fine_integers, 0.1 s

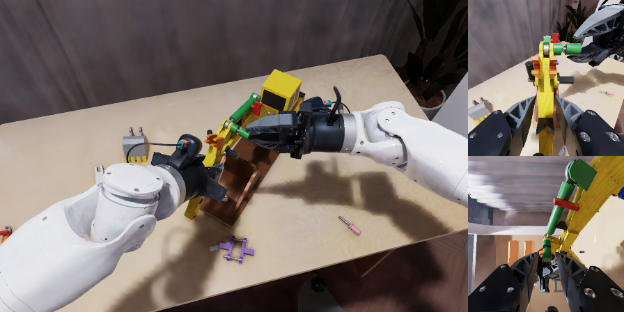R 459 -64 272, 26 97 1, 0 1 -100, 29. L 447 22 217, 55 -54 -64, -69 -72 1, 32. Camera 84 62 819, 52 -12 -84, -23 -97 0
45949,-6404,27191,-15495,2073,-2043,2888,44654,2223,21657,23998,-9624,11220,3215

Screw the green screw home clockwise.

45329,-8543,27058,-15610,2015,-2538,3252,43163,3801,23609,24003,-9655,11246,3318
